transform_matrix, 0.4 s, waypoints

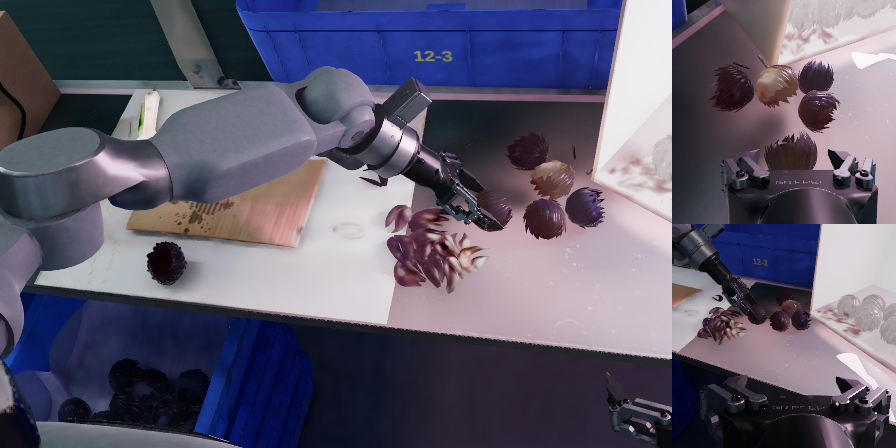R 299 -336 154, 78 24 -58, 28 -96 -1, 102. L 580 -162 28, 4 -65 -76, -92 -31 22, 82. Camera -5 -186 858, 54 25 -81, 15 -97 -20
right matrix: 0.562 0.281 0.778 0.299 0.154 -0.960 0.236 -0.336 0.813 -0.013 -0.583 0.154; gripper: 0.102
left matrix: 0.381 -0.924 0.036 0.580 -0.694 -0.311 -0.649 -0.162 0.611 0.223 -0.760 0.028; gripper: 0.082

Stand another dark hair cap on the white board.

left matrix: 0.378 -0.925 0.039 0.582 -0.701 -0.314 -0.640 -0.160 0.604 0.215 -0.767 0.022; gripper: 0.020
